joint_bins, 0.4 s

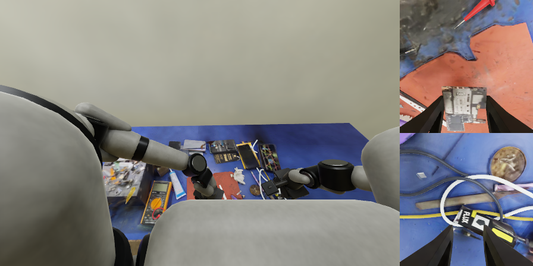R joints -18 98 -61 -144 -27 29 -46, 270 -260 102, -1 0 -100, 97 26 -1, 30. L joints -59 32 -104 -108 -65 -24 -52, 249 31 55, -1 0 -100, 45 89 -1, 42. Torso joints 705. Base. Camera 65 61 659, 69 1 -72, 0 -100 -1

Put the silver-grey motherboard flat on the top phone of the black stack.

128 128 128 128 128 128 128 84 126 146 144 125 158 152 121 89 128 128 128 128
